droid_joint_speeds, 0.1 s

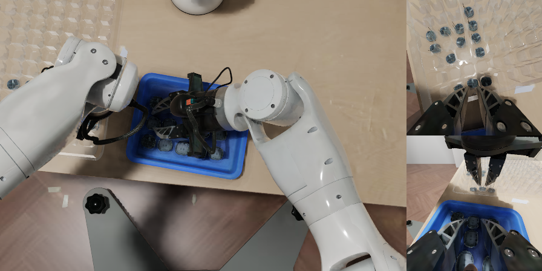R joints -47 -83 46 -47 -3 5 66, 472 93 27, -4 77 -64, 100 6 0, 32. L joints 21 -59 0 -68 -160 -24 77, 494 209 30, 7 21 -98, 95 -30 1, 13. Camera 296 19 869, 18 -1 -98, 5 -100 2

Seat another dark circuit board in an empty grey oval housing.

[0.02, -0.06, -0.01, 0.18, -0.01, -0.12, -0.03, 0.63, -0.01, -0.06, 0.01, 0.08, 0.00, 0.00, 0.01, 0.94]
